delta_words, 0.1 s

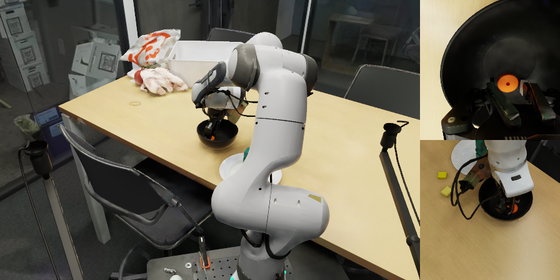R -3 823 1195, -19 98 8, -38 0 -92, 48. Camera 842, 0 57 82, 100 1 0

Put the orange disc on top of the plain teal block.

R up 1 near 2 tipaway 0 open 1
